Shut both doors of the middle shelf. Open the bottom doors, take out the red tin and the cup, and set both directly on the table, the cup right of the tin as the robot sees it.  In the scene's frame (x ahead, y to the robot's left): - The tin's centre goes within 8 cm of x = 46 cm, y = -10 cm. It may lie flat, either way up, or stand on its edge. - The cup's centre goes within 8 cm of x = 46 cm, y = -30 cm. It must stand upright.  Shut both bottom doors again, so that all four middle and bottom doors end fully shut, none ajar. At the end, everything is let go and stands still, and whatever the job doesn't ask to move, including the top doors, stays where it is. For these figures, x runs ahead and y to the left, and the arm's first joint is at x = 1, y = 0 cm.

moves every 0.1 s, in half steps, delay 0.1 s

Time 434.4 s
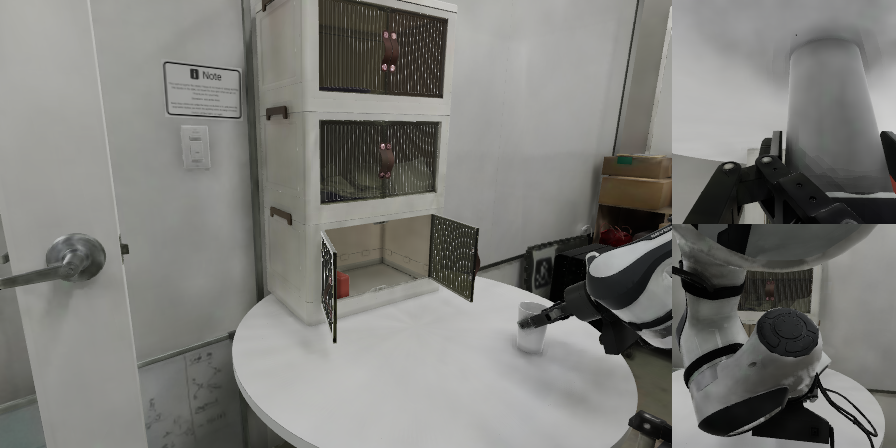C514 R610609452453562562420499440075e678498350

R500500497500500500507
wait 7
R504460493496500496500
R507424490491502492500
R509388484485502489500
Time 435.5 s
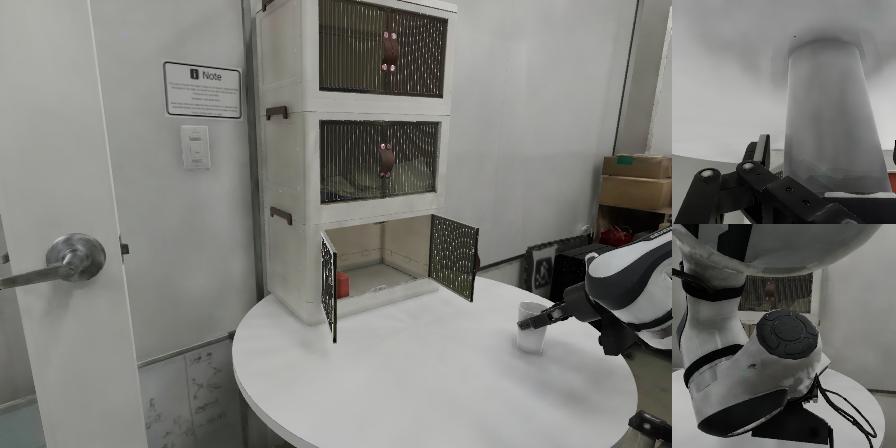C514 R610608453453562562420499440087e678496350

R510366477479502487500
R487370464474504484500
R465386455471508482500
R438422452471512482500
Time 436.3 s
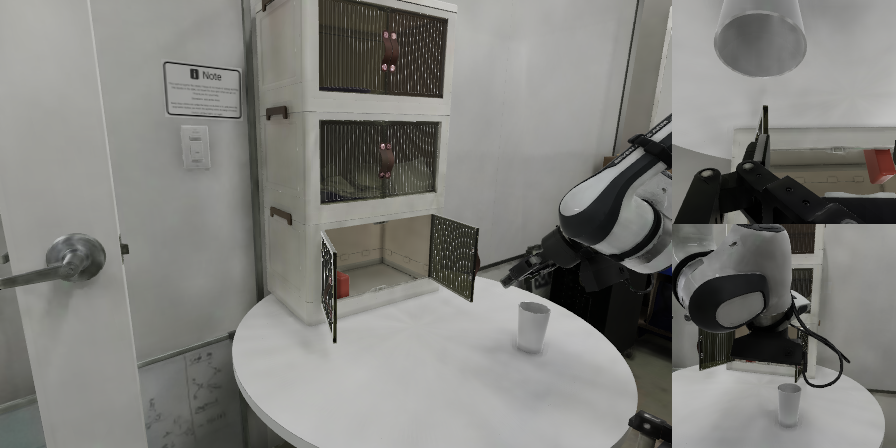C514 R596584450460574554417496444087e655462350

R446480489491516489500
R434482489490518491500
R449480491492516490500
R441478500495514493500
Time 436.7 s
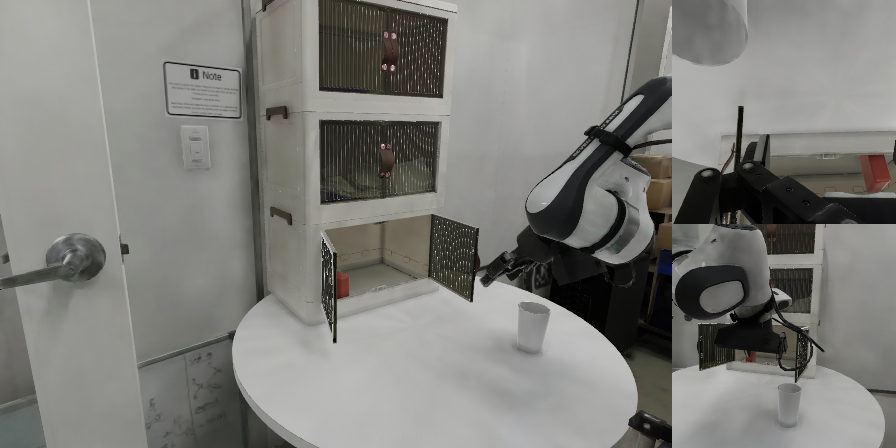C514 R586583448465578552415496448087e640456354

R437478508497512494500
R426480514498512496500
R443482516500510497500
R436484526501508499500
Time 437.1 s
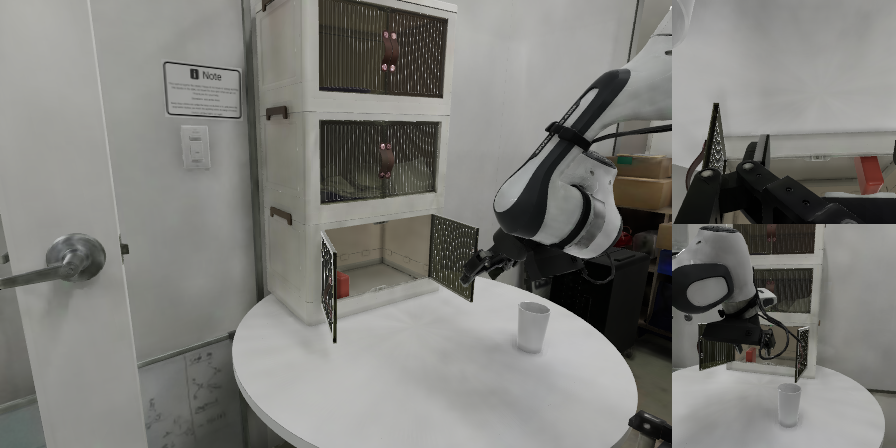C514 R575583448469580551413498451087e627453356

R434488535504506501500
R424492542503504503500
R438492536503504503500
R434502543505502507500
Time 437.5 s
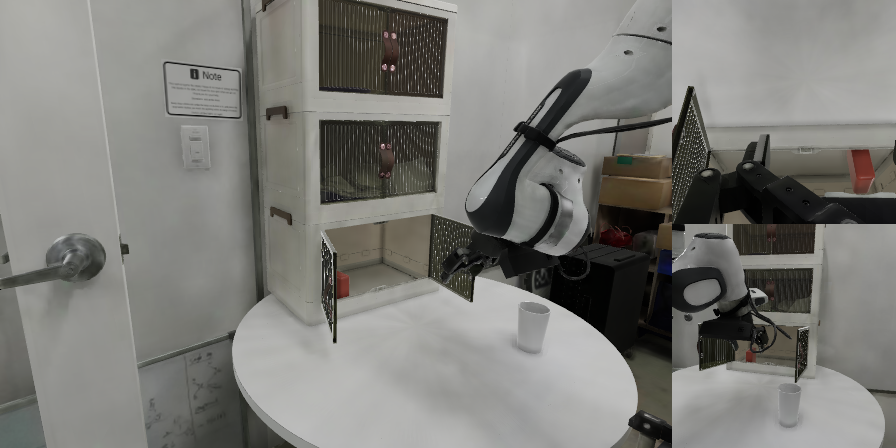C514 R566582451470580552413499451087e618453359

R430512550506500508500
R424520561508498510500
R438520551506498508500
R432522555509496508495
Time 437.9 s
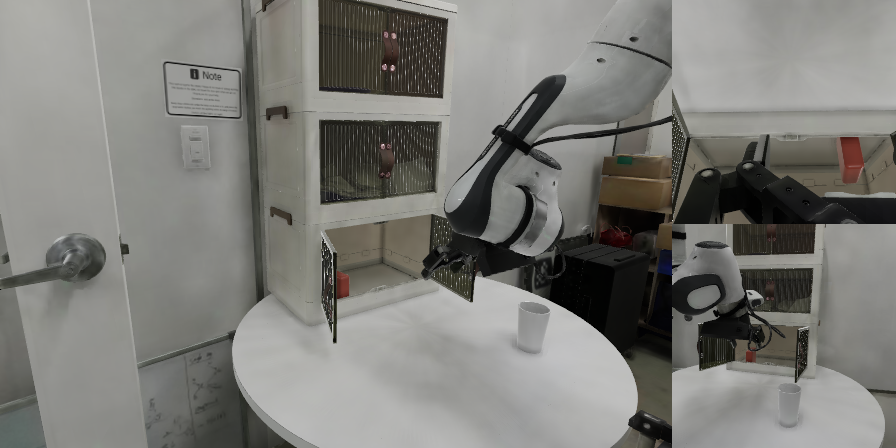C514 R556582455467578554414499449087e614456363

R428522559512494508495
R418522567512492508500
R434518556510494507500
R431520559510492507500
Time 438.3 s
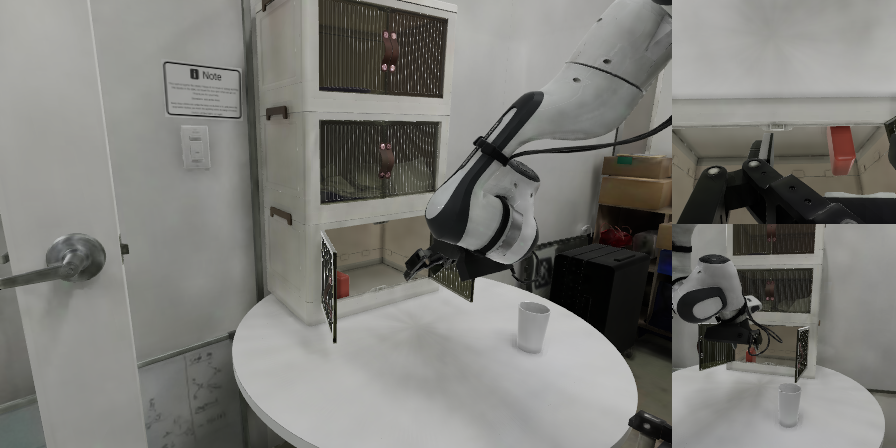C514 R547585461463574555415497447082e611462369

R427520560513492506500
R416522567515490508500e464570546
R432518555512492505500
R428522556510492507500
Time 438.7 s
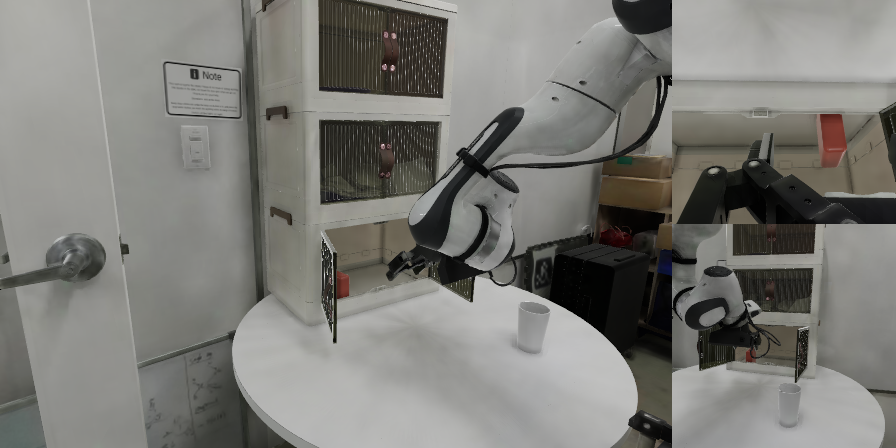C514 R538587468459571557418498443082e608470374

R424520558512494508500
R417516562512494511500
R429514555510494509500
R436514550509496508495
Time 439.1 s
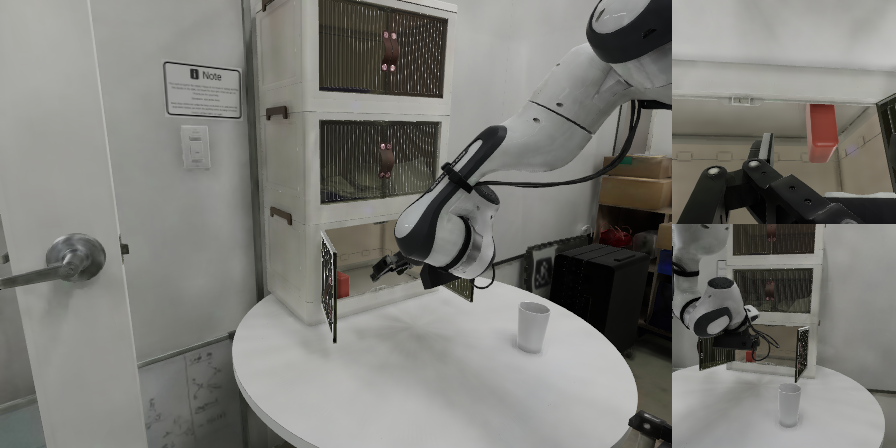C514 R529589474455568558420499440082e605477378

R444514547509496508495
R448510542509496505500
R452510538509494505500
R456508533507494504500
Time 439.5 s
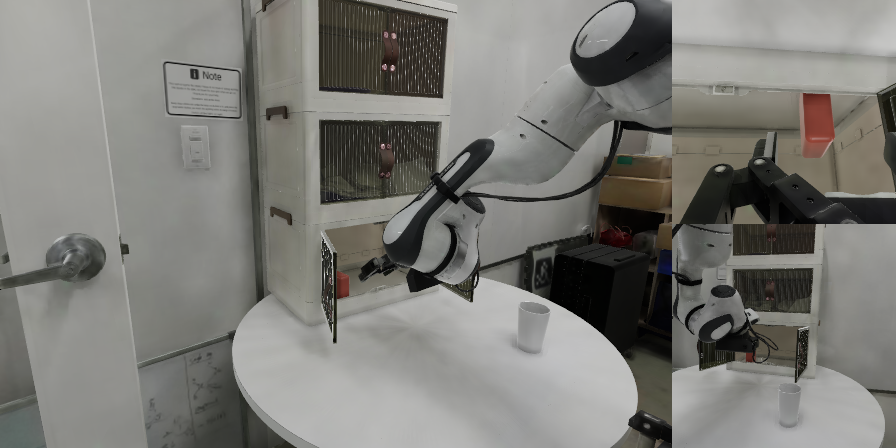C514 R522591478452565559421498438077e602484381

R462506527506496503500
R464506525506496503500
R467504522506496503500
R467504522504494501500
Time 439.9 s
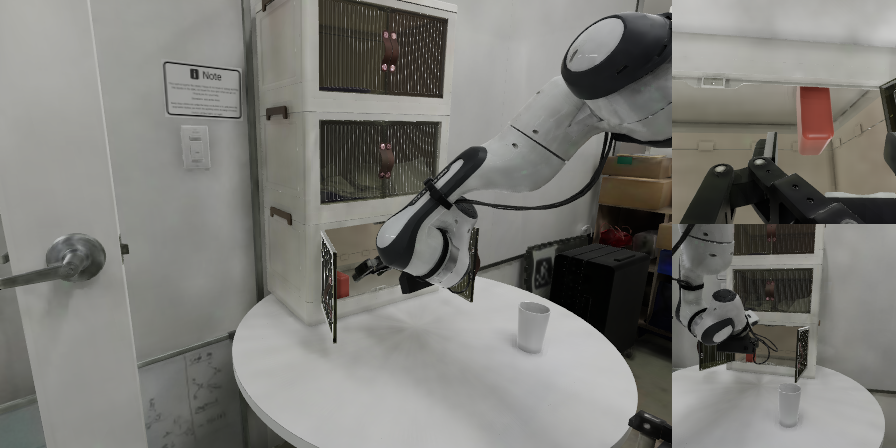C514 R518592481450563560422498438077e601488382

R468506520504494501500
R474504517504494501500
R478504512
R481504509
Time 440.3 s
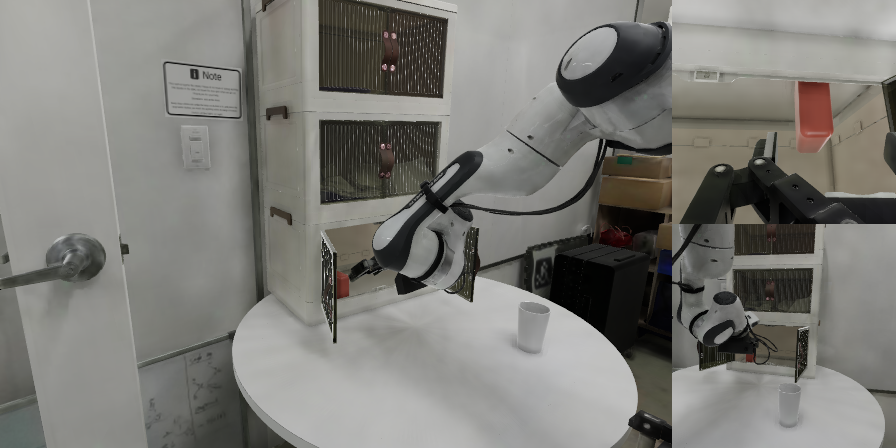C514 R516593483450561561422498437077e600490383

R483502507
R482500505
R483498504
R483498504
R483498504
R483498504
R483498504
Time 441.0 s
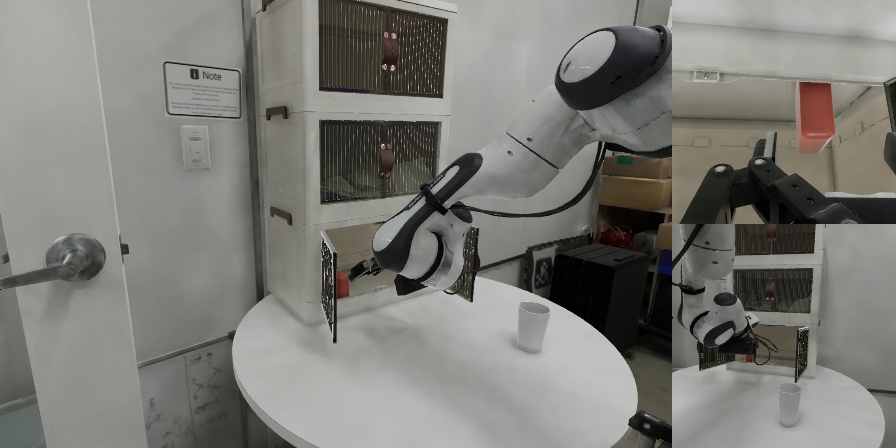C514 R516593484449561561423499437077e600491383

R485500502
R489502503
R493502502
R496502502
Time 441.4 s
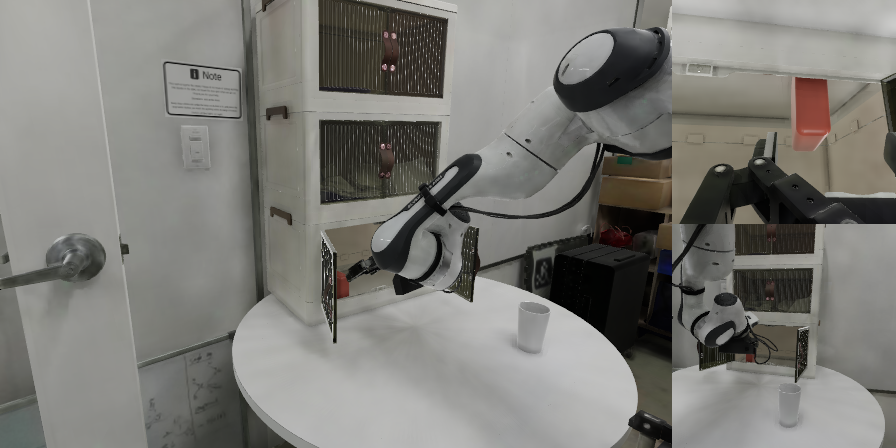C514 R515593484448561560424500435077e599491383

hold
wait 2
R484516521499494501500
R472532542500486503500
R469536553502484504500
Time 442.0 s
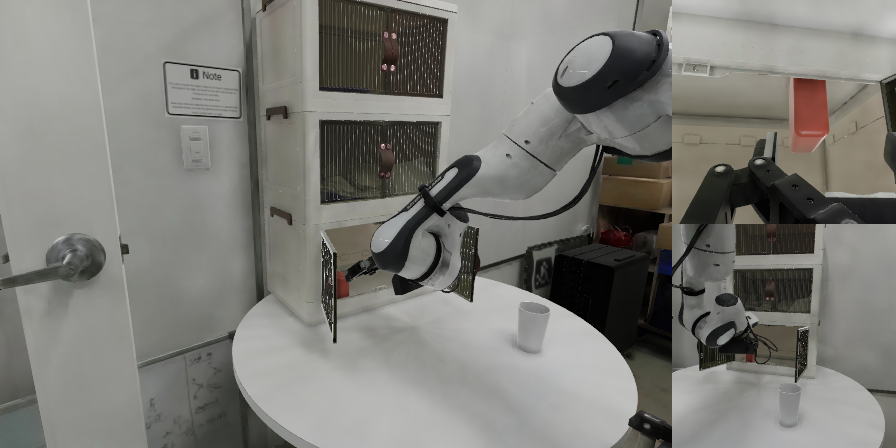C514 R513594485447561559425500433077e599493384

R465544563503490506500
R468546563503496506500
R465540557
R461532549
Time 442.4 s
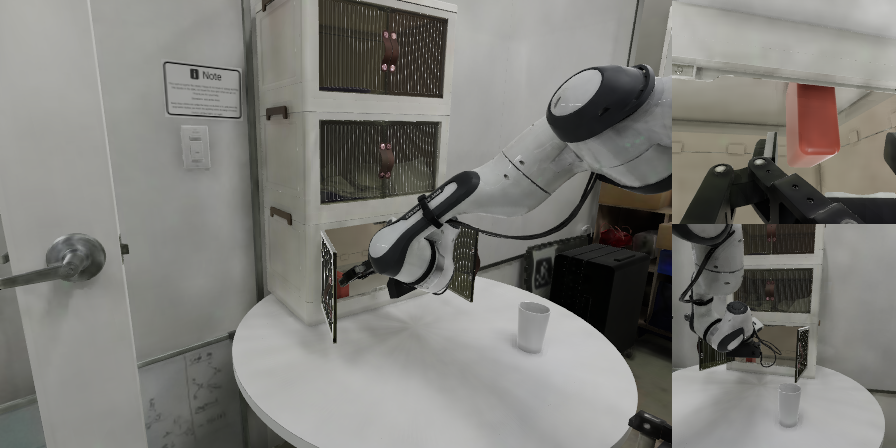C514 R509600491443561556429499429077e599504386

R463524542
R465518536
R472514531
R479512527
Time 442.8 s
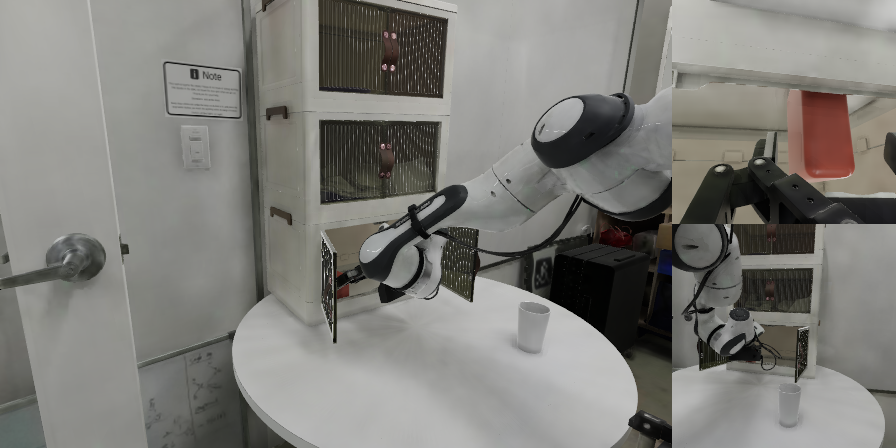C514 R505604496443560556429498429077e595512386

R483510525
R484510521
R484508521
R483506519
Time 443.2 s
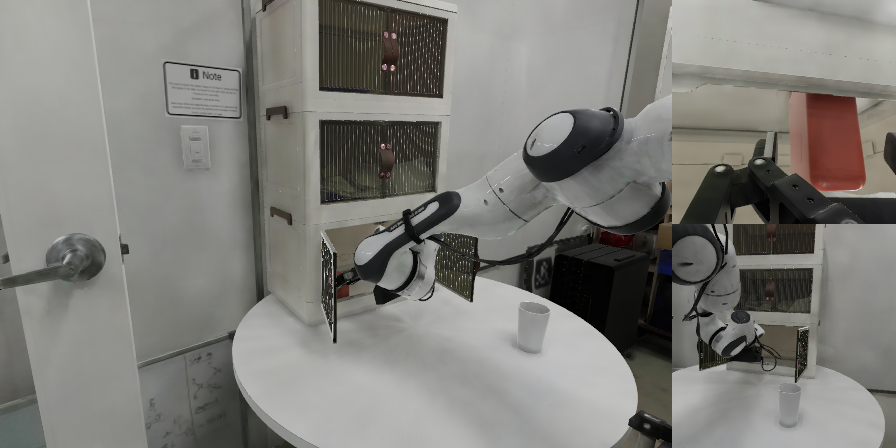C514 R503606499443560556429498430077e592517385

R487502515
R488500511
R492498506
R493498505
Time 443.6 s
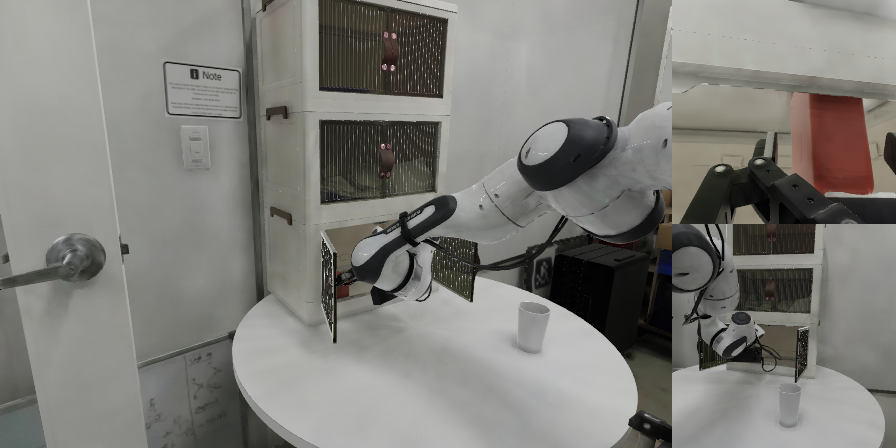C514 R501607500443560556429499430077e591520385

R494498503501498499460
R494498503501498499460
R496498502500498500460
R496498502500498500460
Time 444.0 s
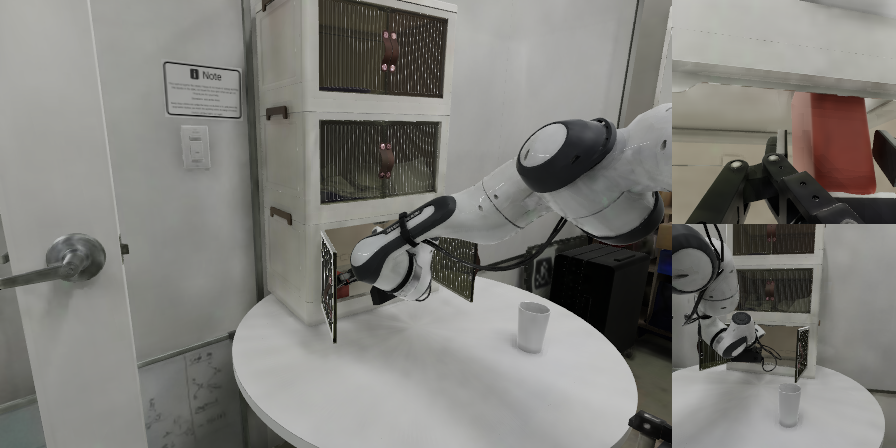C514 R501607501443560556429499430059e590520385

R494498500501498501460
R494498500501498501460
R494498500501498501464
R496498499501498501464
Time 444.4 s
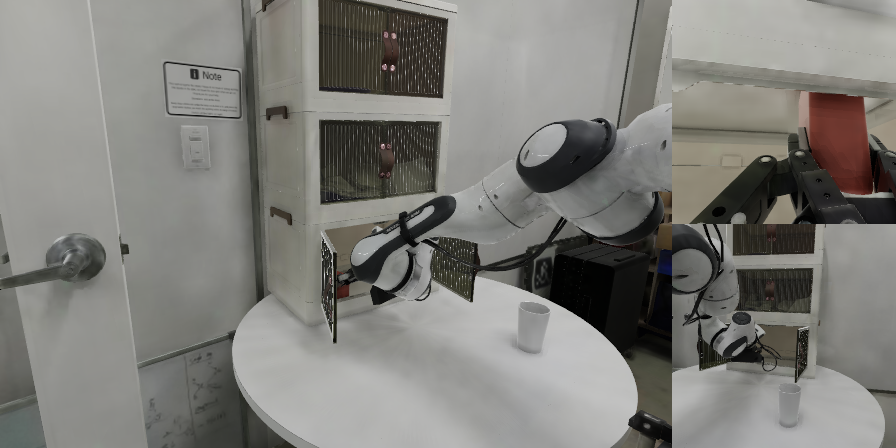C514 R501607501443560556429499429036e590520385

R497498500501500501464
R497498500
R497498500
R497498500
R497498500
R497498500
R497498500
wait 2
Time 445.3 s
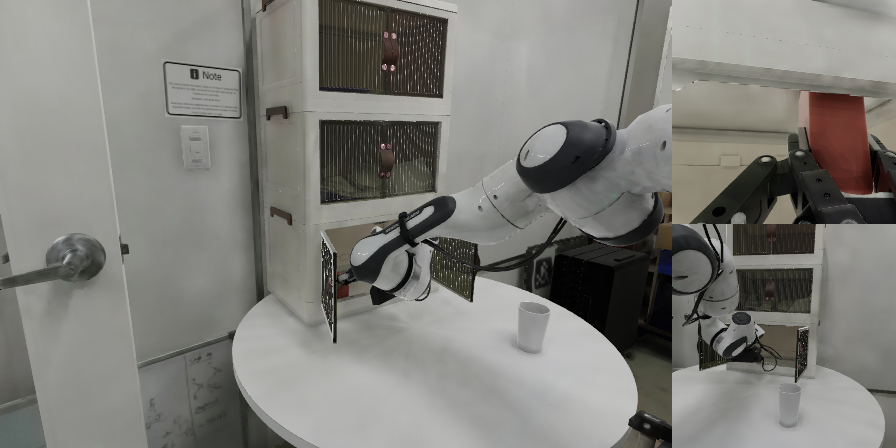C514 R501607501443560556430499429036e590521385

hold
hold
hold
hold
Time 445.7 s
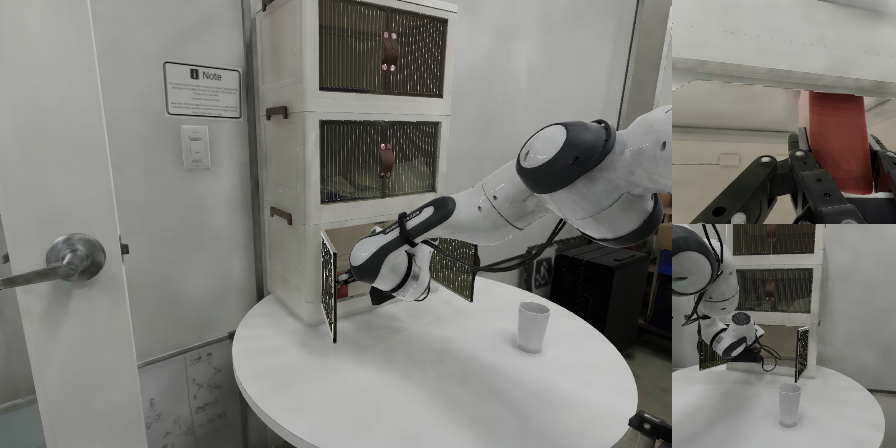C514 R500607501443559556429499429036e590521385

R500478500501500501490
R499458501503500503490
R497438500504500504490
R494426497506498505490
R495418493504498504490
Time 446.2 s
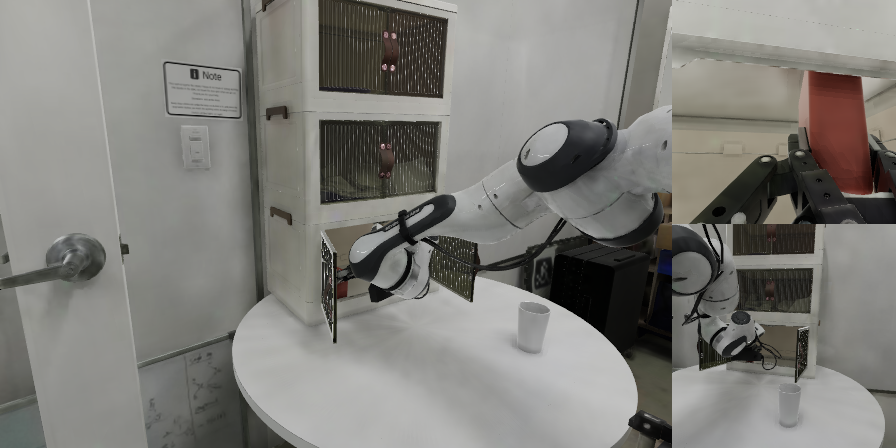C514 R500603502442556559429499430036e591520385

R495416488504496504490
R503432479
R510448471
R517462467497496497490
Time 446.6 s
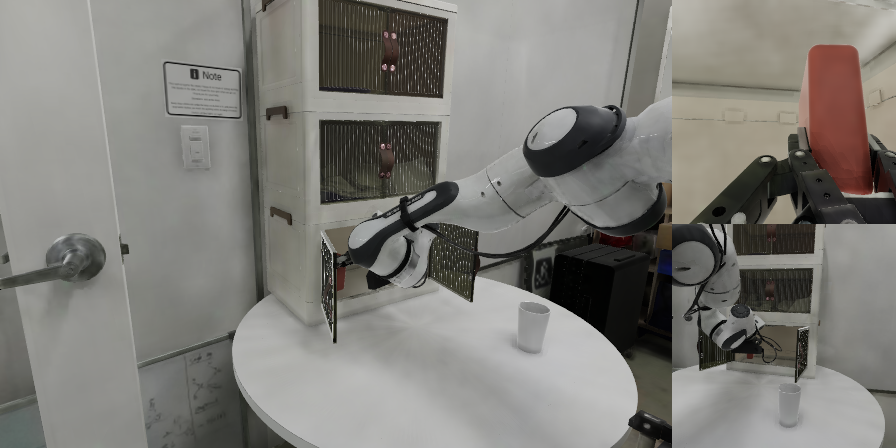C514 R499593504440552561428499430036e592516385

R519470464496496496490
R533462452496496496490
R544452440496496496490
R560448425493496493490
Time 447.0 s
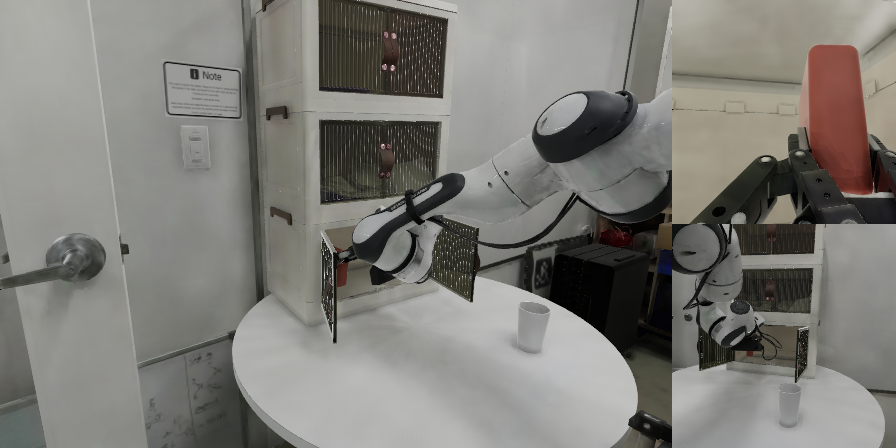C514 R501589501440551561429499430036e596510386

R572448411490496491490
R561462420490496491490
R568470413487498488490
R573476407484500488490
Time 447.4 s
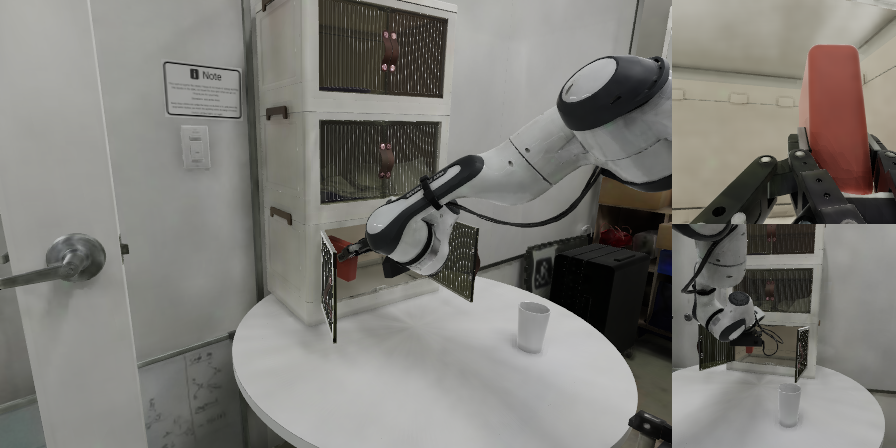C514 R507583495440553560430500429036e603499386

R565480416485502489490
R576484413485504489490
R585488409485506489490
R583492414485506489490
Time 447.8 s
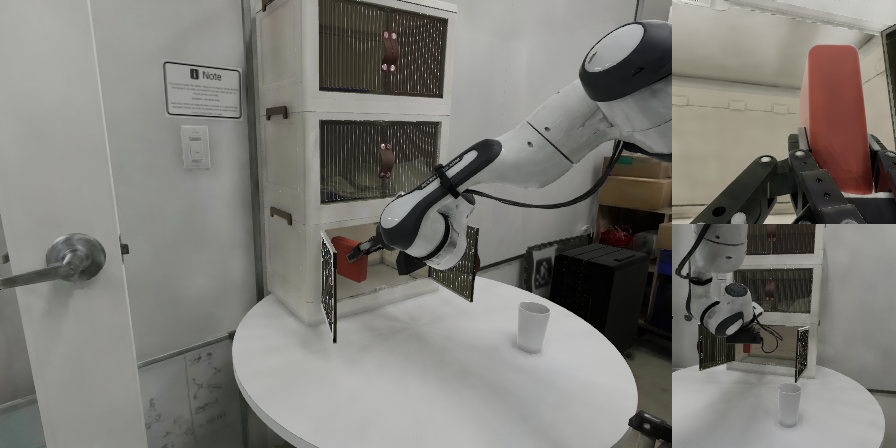C514 R513581487441556557431501428036e608489384

R586496408484514491490
R588498402484524491490
R582498407485528492490
R580500408485538492490
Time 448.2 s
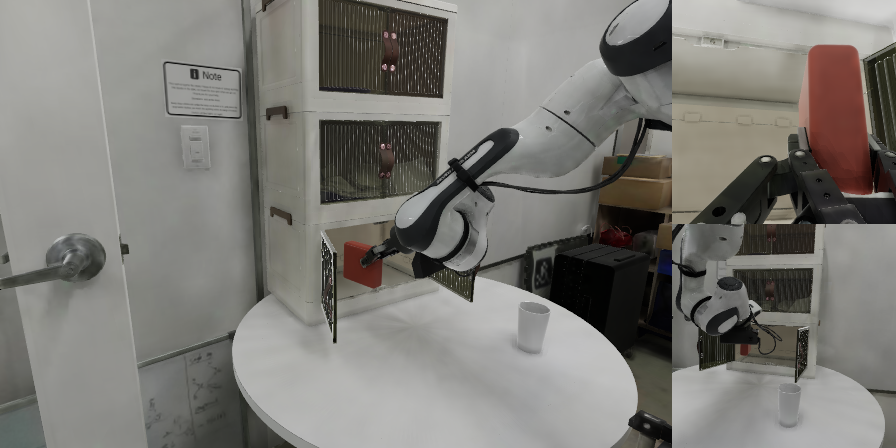C514 R522582477444560558428499431036e611481380

R579498412485546492490
R578496417488554492490
R575492417490558493490
R574486421491558495490
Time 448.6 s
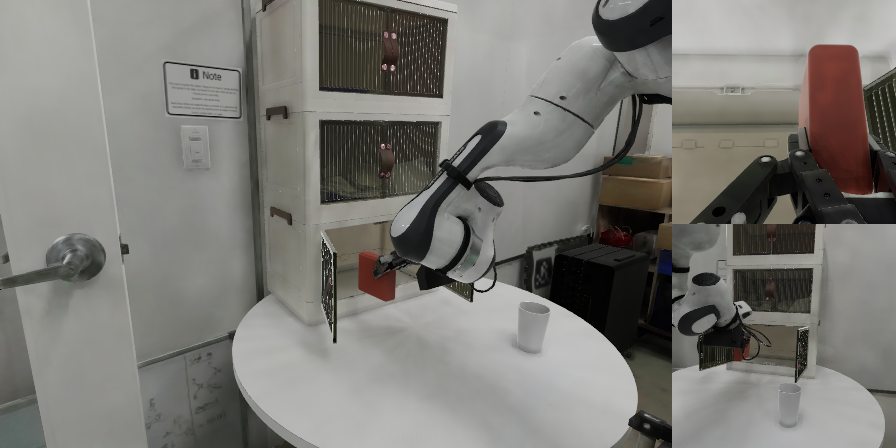C514 R529585466458565563416497446036e602473375

R577482427493560496490
R580472429494562497490
R580466429496564502490
R580470424497564503490
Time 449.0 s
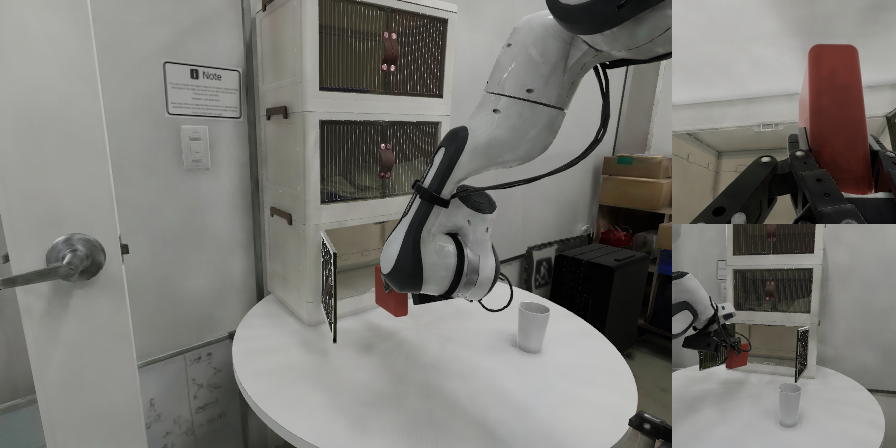C514 R535589455478569569405500469036e580466363

R585480421500564503490
R572480444502548504490
R569486444504542504490
R575492444506542505490
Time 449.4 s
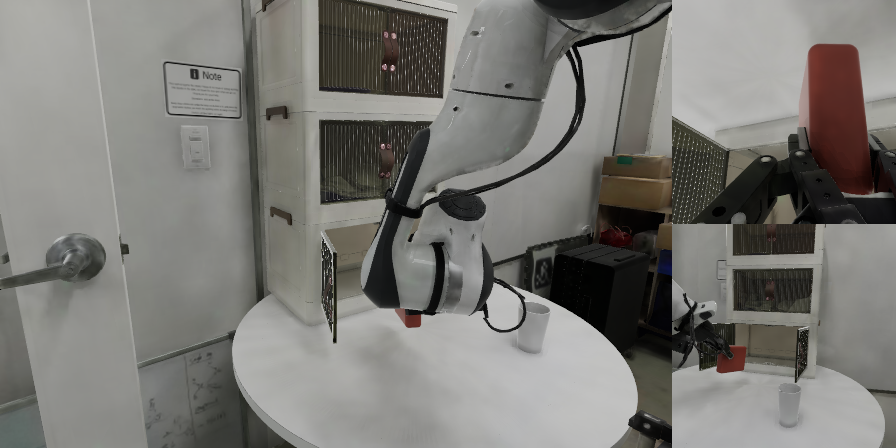C514 R541589444496570571400502493036e565464350

R582498442507544504490
R580506432510542504490
R576512428513538504490
R577514427514536502490
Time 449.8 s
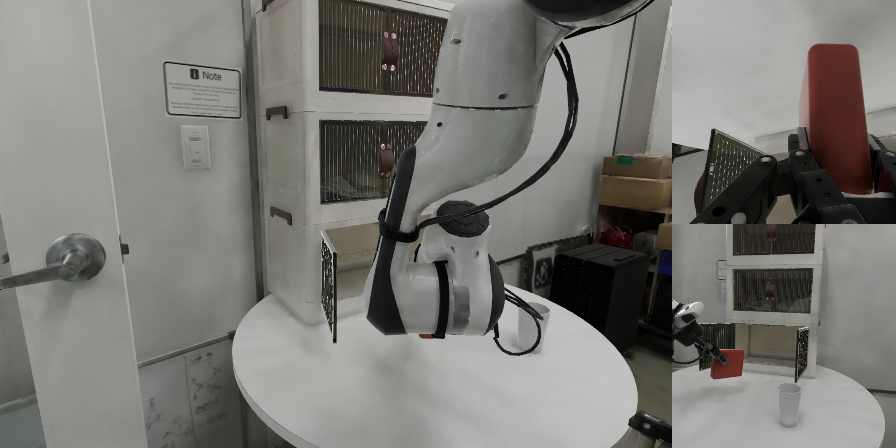C514 R549591435508568573400502509036e555466339

R567508447511530502490
R567508450513530504490e445540418
R570506452514530505490e448544421
R574508448517532505490
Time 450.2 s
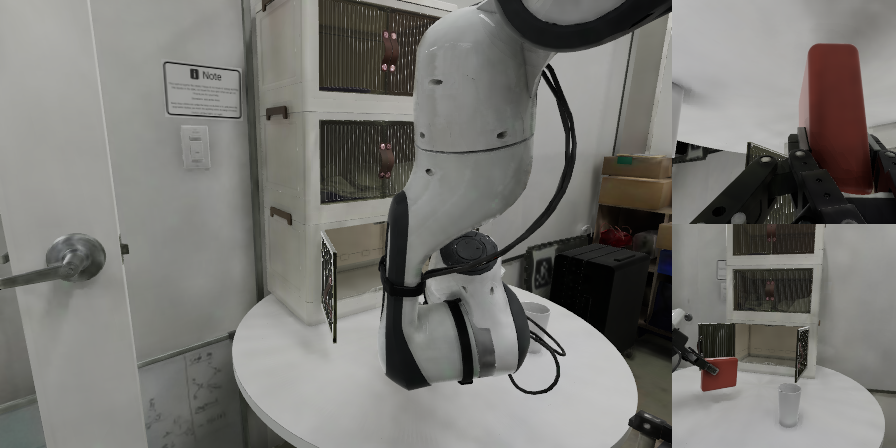C514 R555596424517565575402503519036e545473328

R564502458514528505490
R550514475512522505490
R538518494509516505490e466554451
R534522504509516505490e468556455
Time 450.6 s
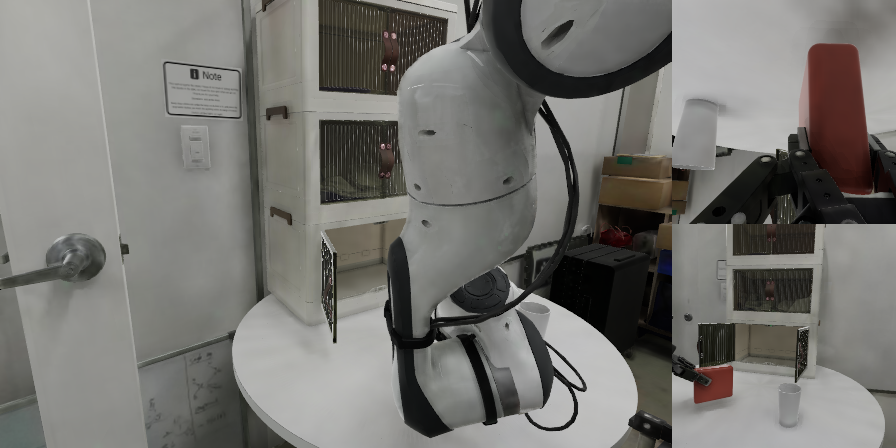C514 R560601417523562575404503527036e539480319

R527518508509514505490
R519514512509510505490
R514510515507510507490e481542461
R514506518505508507490e485536463
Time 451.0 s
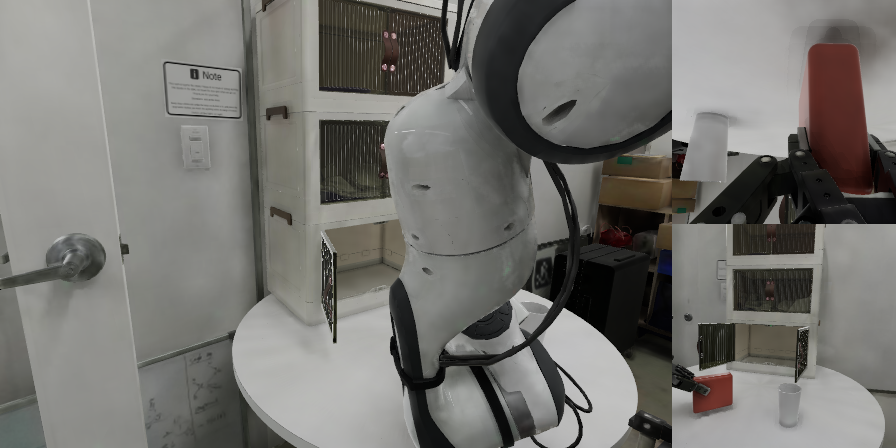C514 R563606415525560576404503529036e535487314

R511504518505508507490
R512494516505508507490
R515494513505508507490
R513502512502508507490e494522471
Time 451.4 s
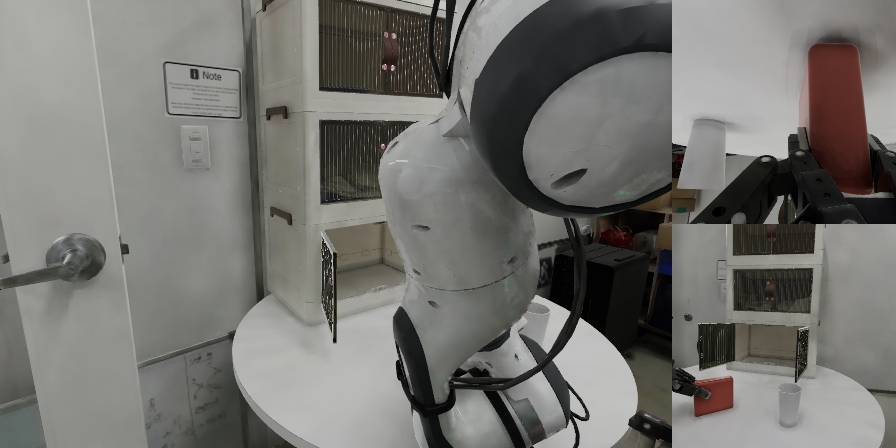C514 R562609416525559577404502529036e533492310

R515506511502510507490e493524469
R516504509500510506490
R517504502502510504490
R517504502499510504490
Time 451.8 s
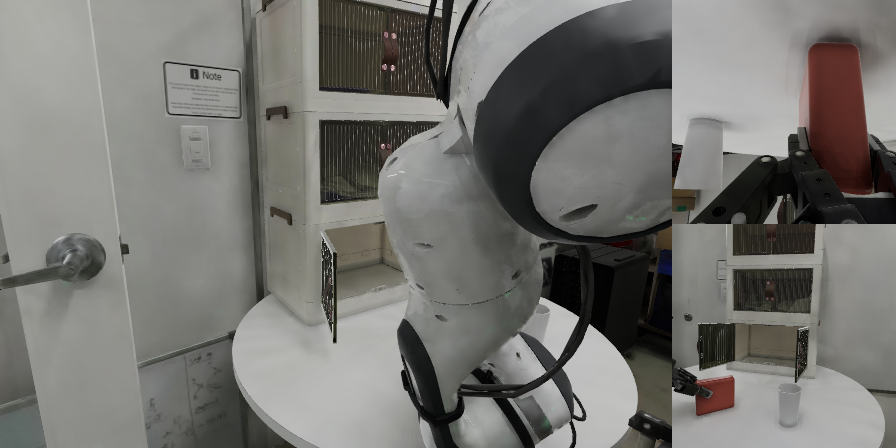C514 R562609417524558577404501529036e533494308

R517504502499510504490
R517504502497510506490
R517506502497510506490
R517506502497510506490
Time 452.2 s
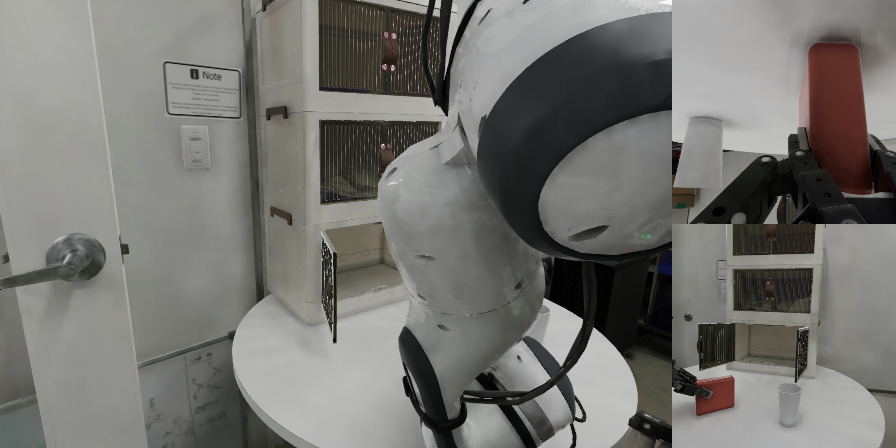C514 R562609417524558578404501529036e532496307

R517504502497510506490
R517504502497510506490
R517506502497510506490
R517506502497510506490
R517506502497510506490
R517504502497510506490
R511504499497510506490
R503502497497510506490
R503502497496508504540
R503502497497508506540
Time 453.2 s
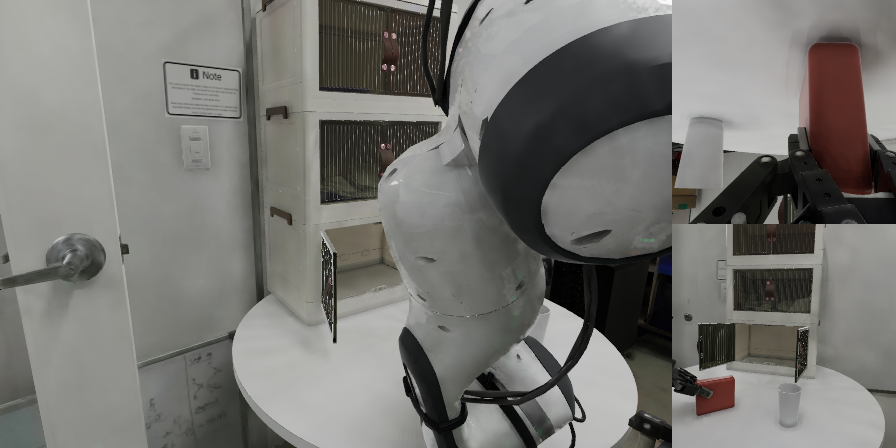C514 R562609417525558578404501530036e532496306

R503502497497508506540e500502479
R503494500500508506540e500502482
R504490504503506506532
R506484508503506506523
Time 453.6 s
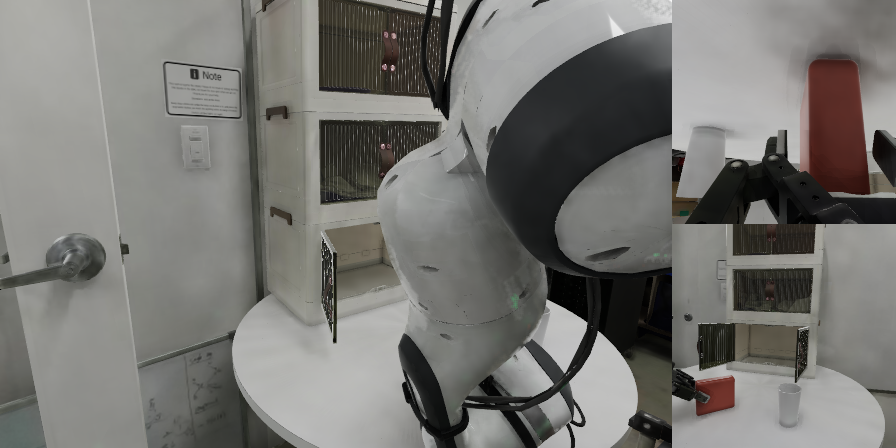C514 R562611416525560576405502530068e532497304

R508482510503506506514
R506482511505508507500e503494494
R505482510505508507500e503494494
R505482510503506506500
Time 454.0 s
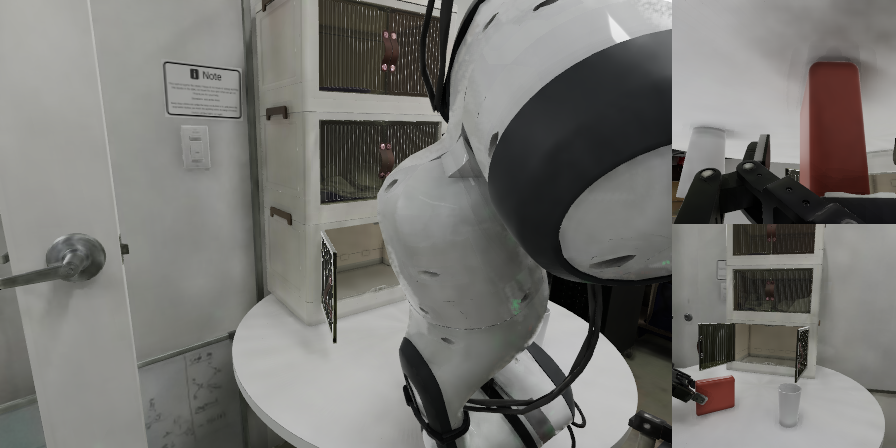C514 R562611415526560576405502530087e532497304

R505482510503506506500
R505480510503506506500
R505480510503506506500
R505480510503506506500
R505480510503506506500
R498450493498504509500
R493420475492500509500
R485394454483494509500
R480380433477490511500
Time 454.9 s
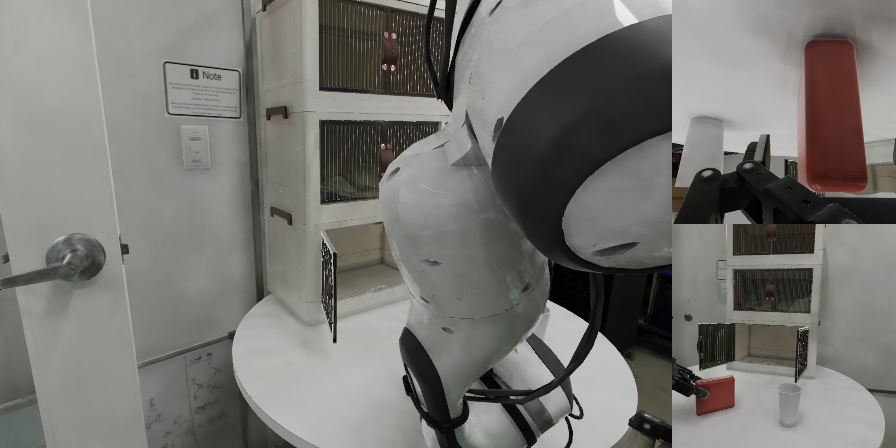C514 R561606417525559577405501530087e533493303

R469388439469478510500
R458402451464468508500e622290532
R455422475465460506500e628312570
R455432497468456506500
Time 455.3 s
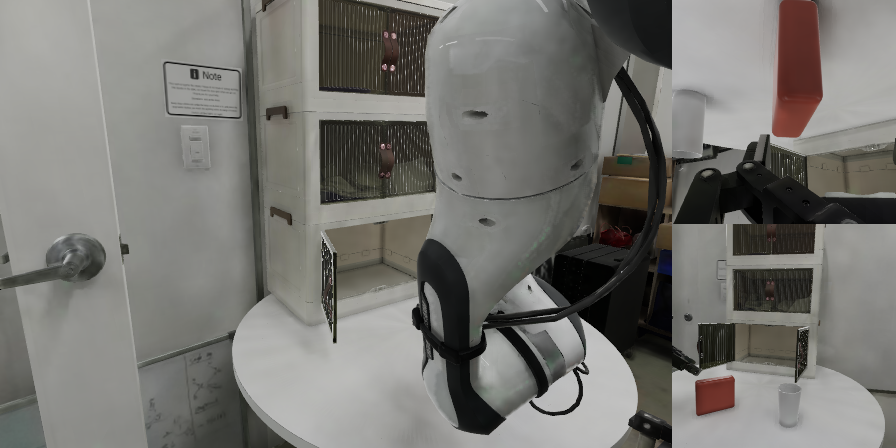C514 R554591413515565574402501518087e542473301

R449442508472454504500
R443442519476452505500
R433440526481450507500
R424438531485448508500
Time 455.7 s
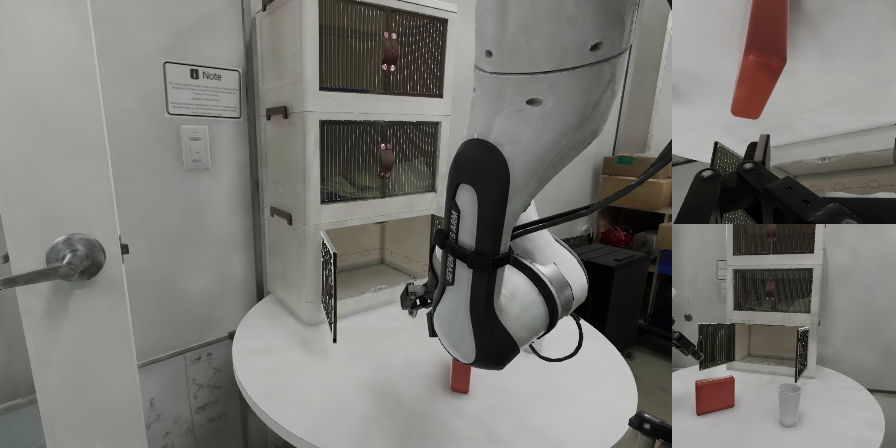C514 R546585415500574567400503496087e555457312

R442448523490460508500
R435450525493462507500
R425454524496462507500
R427460521497466506500
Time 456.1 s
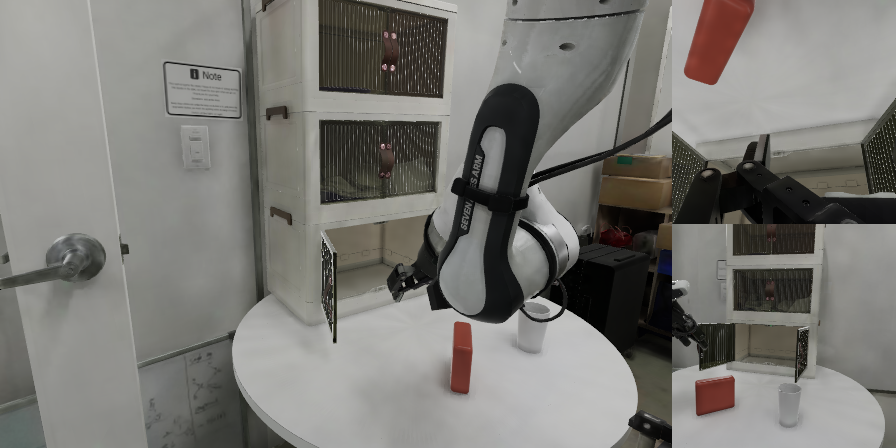C514 R538579420485577562403501476087e566449322

R424460528502466507500
R420460532505466507500
R420460532507466507500
R414458536510466509500
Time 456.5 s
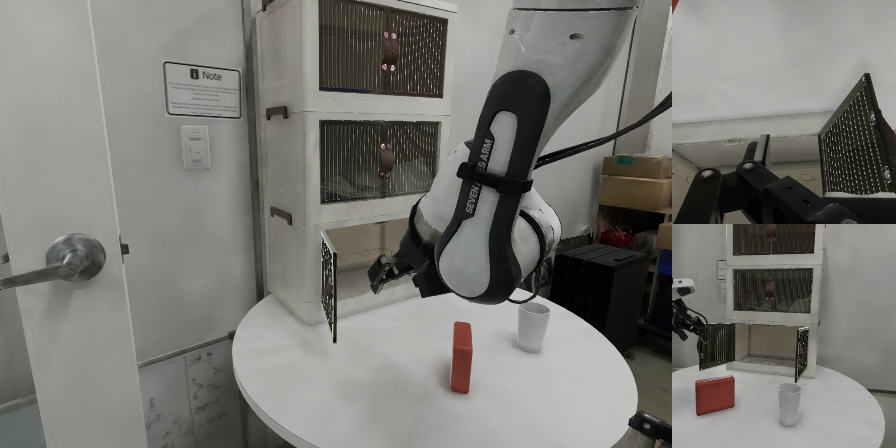C514 R527576423474577558409499460087e571447328

R410456537513466509500
R414460536512468511500
R413464543512472511500
R409470550513474512500
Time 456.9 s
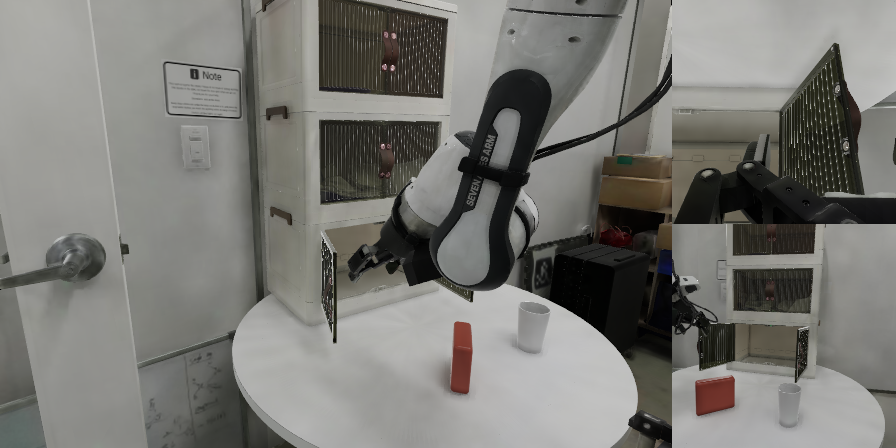C514 R515571427462573556417500444087e573448334

R413476551512476511500
R420486565512484511500
R426492579511492512500
R437496575508498512500
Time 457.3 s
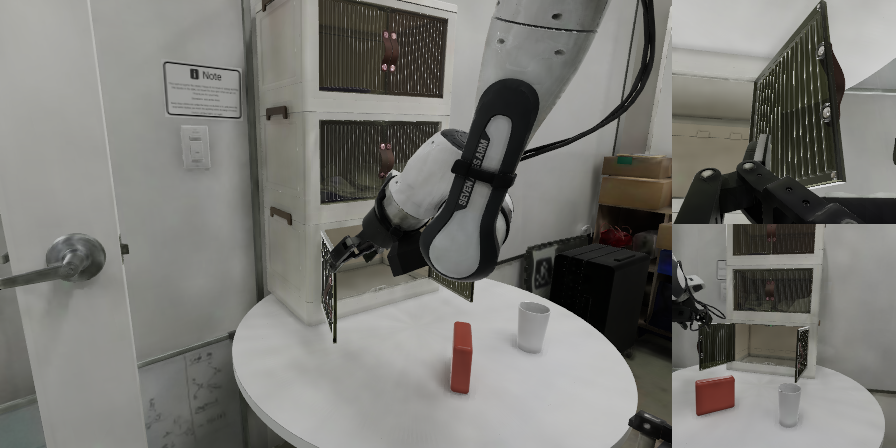C514 R505568434454569556424501435087e573451339

R479498568506504511500
R520498558503508508500
R538496548502510507500e519506530
R560490541502512507500e532496524
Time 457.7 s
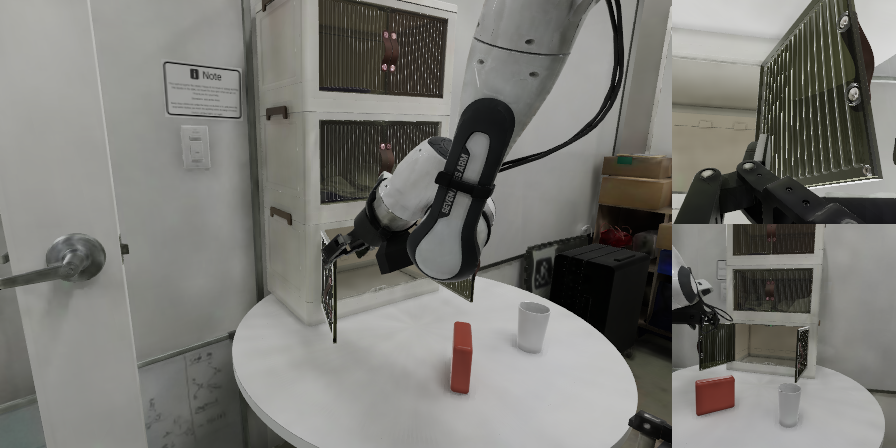C514 R504569443454567558422501437087e570456344

R570486536500514506500
R578484530502514504500
R584482530500514503500
R588480531500514503500
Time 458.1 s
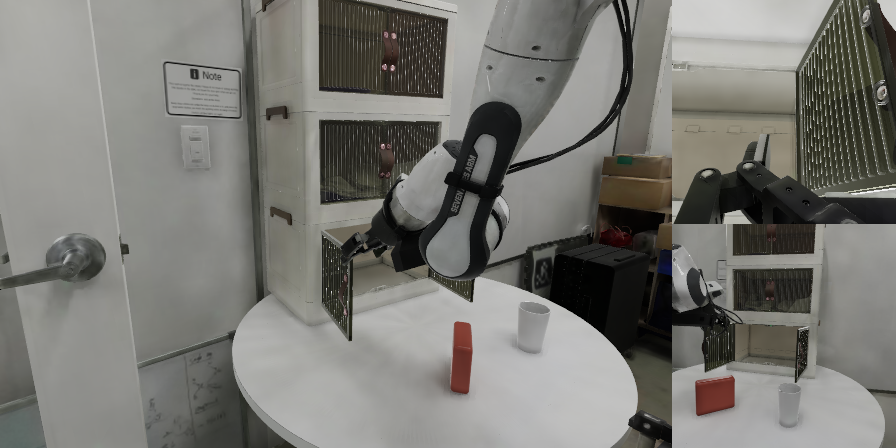C514 R514570449458567561418500443087e574456348

R587476532500514503500
R584474541502514504500
R579474547504514504500
R573476550504514504500
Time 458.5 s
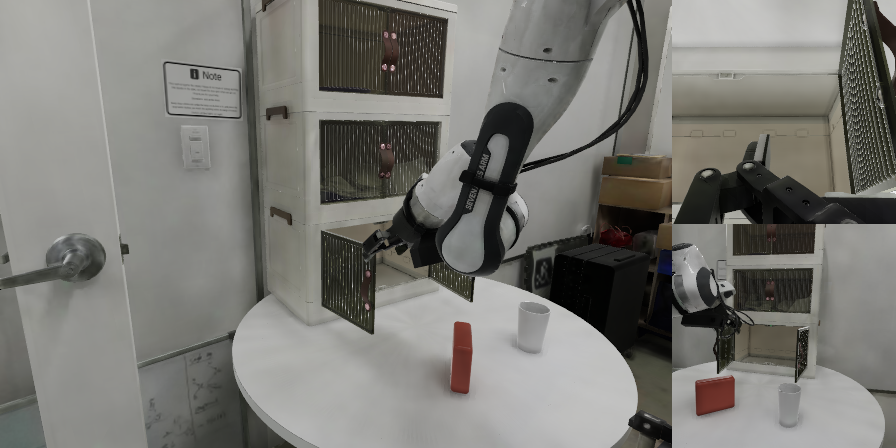C514 R527570456463568564413500450087e577456351

R564476560506512505500
R556478572506512505500
R548480581509512505500
R535486593509510505500
